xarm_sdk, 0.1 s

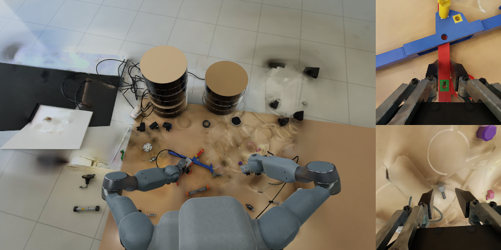R 335 -416 83, 6 -29 -95, 99 16 1, 38. L 405 31 21, 35 -37 -86, -70 -71 2, 18. Camera 66 52 1517, 40 -2 -92, -5 -100 0
right.set_servo_cartesian([335.0, -416.1, 83.1, 179.3, 17.4, 99.0])
right.set_gripper_position(317)
left.set_servo_cartesian([405.5, 31.0, 20.9, 178.7, -30.5, -44.0])
left.set_gripper_position(150)

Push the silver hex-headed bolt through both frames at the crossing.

right.set_servo_cartesian([333.4, -424.3, 72.8, 179.5, 18.8, 99.7])
right.set_gripper_position(320)
left.set_gripper_position(0)
